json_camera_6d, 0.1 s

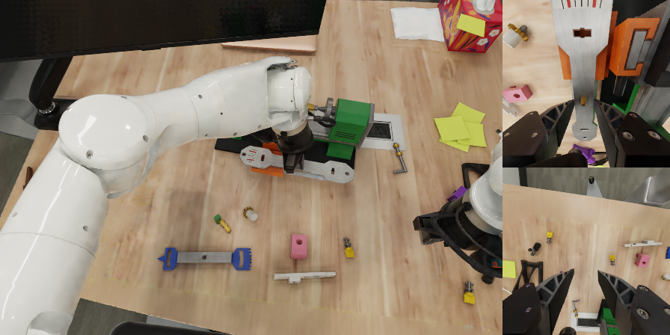R 333 127 624, 1 48 88, -100 -3 2, 39. L 120 -9 815, 27 50 82, 22 -86 46, 31. Camera 802, 0 -47 -88
{"right": {"position": [0.333, 0.127, 0.624], "rotation": [-0.040, 0.878, -0.477, -0.999, -0.032, 0.024], "gripper": 0.039}, "left": {"position": [0.120, -0.009, 0.815], "rotation": [-0.939, -0.057, 0.340, 0.218, -0.861, 0.459], "gripper": 0.031}}

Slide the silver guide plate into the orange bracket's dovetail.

{"right": {"position": [0.334, 0.127, 0.624], "rotation": [-0.041, 0.878, -0.477, -0.999, -0.032, 0.026], "gripper": 0.040}, "left": {"position": [0.113, -0.011, 0.816], "rotation": [-0.939, -0.058, 0.339, 0.219, -0.861, 0.459], "gripper": 0.000}}
